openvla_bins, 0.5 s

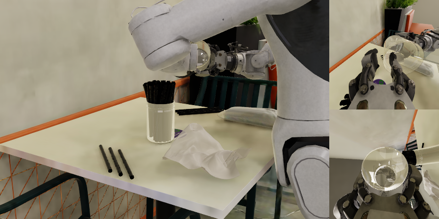R 114 -185 1422, -95 -6 -29, -4 100 -8, 104. L 65 -196 1348, 9 -20 98, 100 3 -9, 30. Camera 447, 0 -96 -26

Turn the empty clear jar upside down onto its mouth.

129 132 129 150 126 129 148 116 129 86 121 125 127 63
